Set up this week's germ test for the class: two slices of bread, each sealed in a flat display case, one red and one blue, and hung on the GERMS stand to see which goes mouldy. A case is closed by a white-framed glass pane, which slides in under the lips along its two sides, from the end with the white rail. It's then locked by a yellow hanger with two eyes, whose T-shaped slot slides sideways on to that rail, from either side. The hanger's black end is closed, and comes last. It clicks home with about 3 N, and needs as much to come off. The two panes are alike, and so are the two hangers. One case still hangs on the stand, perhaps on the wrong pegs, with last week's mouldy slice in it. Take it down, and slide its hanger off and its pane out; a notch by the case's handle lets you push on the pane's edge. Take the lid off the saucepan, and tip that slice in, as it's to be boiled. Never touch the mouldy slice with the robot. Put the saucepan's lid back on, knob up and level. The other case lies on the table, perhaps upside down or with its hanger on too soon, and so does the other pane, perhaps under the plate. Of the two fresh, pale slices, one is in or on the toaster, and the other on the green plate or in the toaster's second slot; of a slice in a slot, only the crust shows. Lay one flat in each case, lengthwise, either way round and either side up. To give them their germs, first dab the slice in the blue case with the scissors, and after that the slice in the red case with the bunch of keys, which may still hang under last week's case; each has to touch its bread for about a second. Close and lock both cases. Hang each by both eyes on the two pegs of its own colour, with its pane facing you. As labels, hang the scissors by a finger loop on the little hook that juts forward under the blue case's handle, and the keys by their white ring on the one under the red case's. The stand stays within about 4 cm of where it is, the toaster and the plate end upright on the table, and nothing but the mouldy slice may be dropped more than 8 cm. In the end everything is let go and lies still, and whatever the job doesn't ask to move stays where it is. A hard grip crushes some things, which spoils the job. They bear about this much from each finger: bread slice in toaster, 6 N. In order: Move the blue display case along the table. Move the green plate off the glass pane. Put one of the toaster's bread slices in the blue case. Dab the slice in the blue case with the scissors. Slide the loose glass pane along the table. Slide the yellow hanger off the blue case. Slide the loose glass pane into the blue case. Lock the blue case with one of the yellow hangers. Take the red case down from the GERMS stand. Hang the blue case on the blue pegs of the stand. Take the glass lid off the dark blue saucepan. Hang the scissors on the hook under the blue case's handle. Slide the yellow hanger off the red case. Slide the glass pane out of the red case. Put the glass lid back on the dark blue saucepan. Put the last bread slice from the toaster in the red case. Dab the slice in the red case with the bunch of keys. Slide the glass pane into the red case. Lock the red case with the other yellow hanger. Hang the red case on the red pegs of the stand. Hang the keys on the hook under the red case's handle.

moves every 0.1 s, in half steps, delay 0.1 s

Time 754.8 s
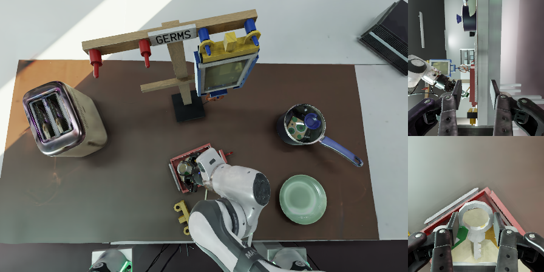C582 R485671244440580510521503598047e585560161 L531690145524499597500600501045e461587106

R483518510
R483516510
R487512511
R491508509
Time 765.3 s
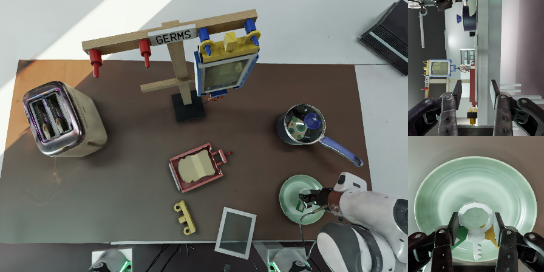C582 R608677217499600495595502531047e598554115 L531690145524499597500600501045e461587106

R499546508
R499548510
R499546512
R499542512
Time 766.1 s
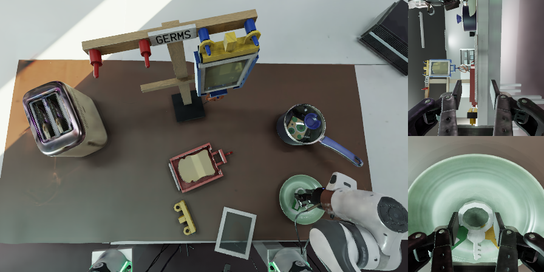C582 R607685216499600495595502531047e599553120 L531690145524499597500600501045e461587106

R499532510
R499528510
R499524510
R501518510
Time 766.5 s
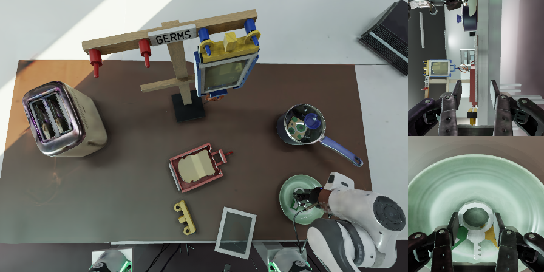C582 R607687216499600495595503531047e599553122 L531690145524499597500600501045e461587106

R501516510
R501514508
R499510506
R500504504
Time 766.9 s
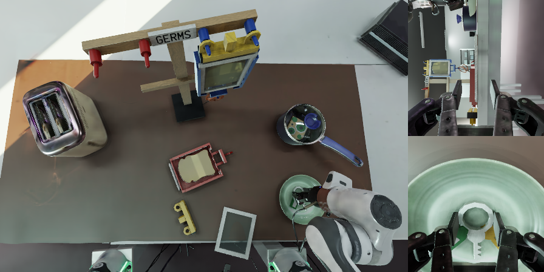C582 R607689217499600495595502531047e599553124 L531690145524499597500600501045e461587106

hold
R500502502500502500521
R500502502500502500521
R500502502500500500521
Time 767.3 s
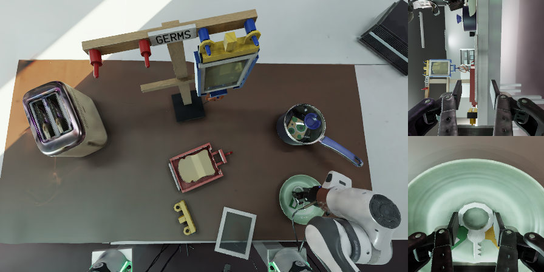C582 R607689217499600495595502530051e600553125 L531690145524499597500600501045e461587106

R500500502500500500514
hold
R500496500
R500494500
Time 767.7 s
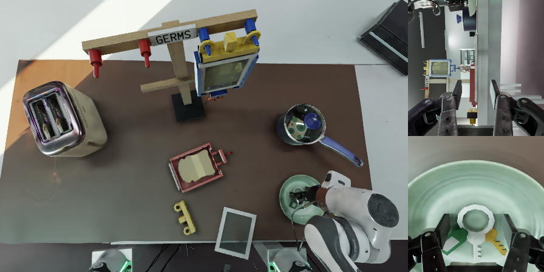C582 R607690218499600495595502530068e600553126 L530690145524499597500600501045e461587106

R500494500
R500496500
R500496498
R500498496
R500468496
R500438496
R500408496
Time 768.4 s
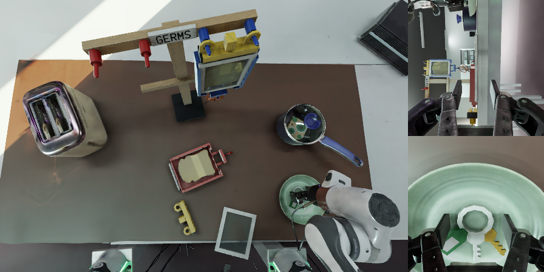C582 R607688218499600495595502530068e599553125 L530690145524499597500600501045e461587106

R501390494
R501412490
R502444486
R502474484
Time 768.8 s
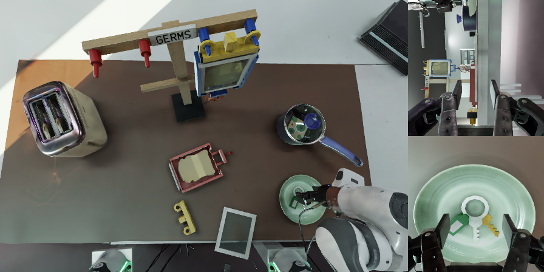C582 R607676220500600495595502530068e598554118 L530690145524499597500600501045e461587106

R502490484
R500496484
R500496484
R500496486
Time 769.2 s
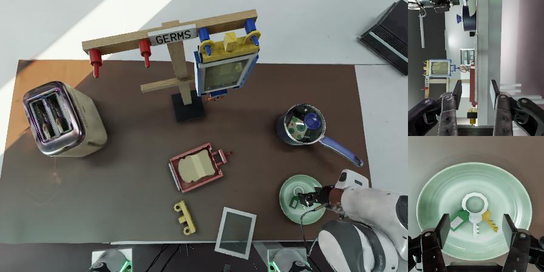C582 R607674219500600495595502530068e598554115 L530690145524499597500600501045e461587106

R499496490
R499496492
R496496496
R496498498
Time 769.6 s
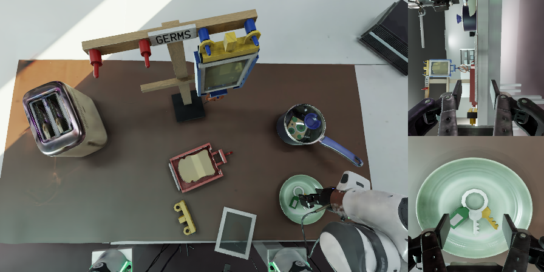C582 R608674218500600495596502529068e598555114 L530690145524499597500600501045e461587106

R494500499
R494500501
R494502501
R496502504
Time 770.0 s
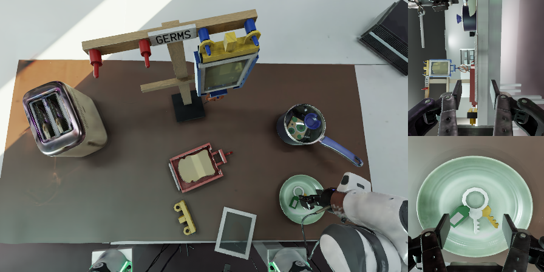C582 R608674217500600495595502530068e598555113 L530690145524499597500600501045e461587106

hold
hold
hold
hold
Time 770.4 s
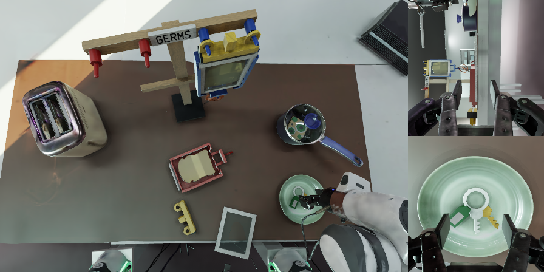C582 R607674217500600495595502531068e598555113 L530690145524499597500600501045e461587106

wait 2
R491498511e505498511
R470492537500498502500e513492532
R436482571e521488565
R393474613500496502500e525482605
R349478645500498502500e522482651
R311488661496498500500e508490688
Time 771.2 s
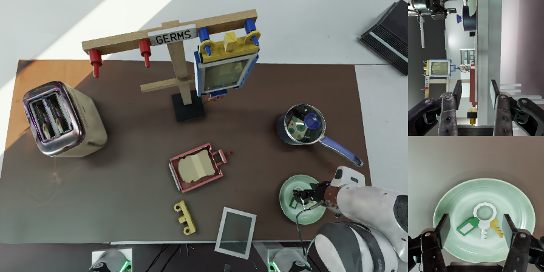C582 R598669225499600499594502534068e600554118 L530690145524499597500600501045e461587106

R281504663494498497500e485502714
R344518622492500495500e479508673
R333530613494500495500e459522671
R320536603497502494500e440534660
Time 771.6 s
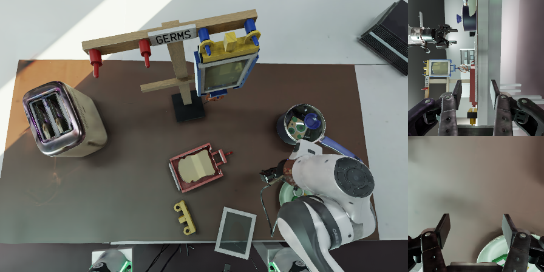C582 R567666244497600499593503538068e600553138 L530690145524499597500600501045e461587106

R293536594499502492500e423546651
R283542575501500492500e411554637
R313546556501500492500e413556613
R374542545499502492500e430546585
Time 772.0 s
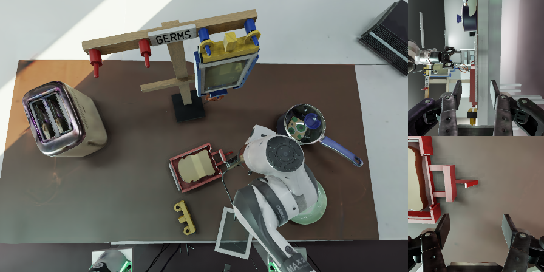C582 R536670254497600499592503539068e591557156 L530690145524499597500600501045e461587106

R442530536499504492500e456534556
R486518533501506492500
R507510527501506492500
R508506519501506494500
